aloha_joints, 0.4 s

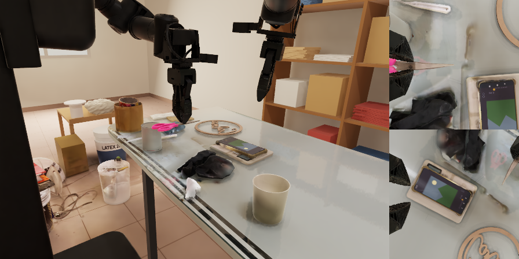R joints -49 -49 59 -94 19 7 84, 449 -230 182, -7 12 -99, 87 50 0, 27. L joints -57 15 -96 -100 140 3 82, 263 -73 105, 0 -1 -100, -4 -100 1, 13. Camera -172 -722 340, 57 76 -32, 80 -60 1
[-0.992, 0.266, -1.676, -1.742, 2.446, 0.044, 1.434, 0.14, -0.857, -0.850, 1.027, -1.633, 0.334, 0.125, 1.468, 0.28]

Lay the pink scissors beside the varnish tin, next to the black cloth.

[-0.904, 0.150, -1.795, -1.522, 2.377, -0.009, 1.282, 0.00, -0.857, -0.850, 1.027, -1.633, 0.334, 0.125, 1.468, 0.29]
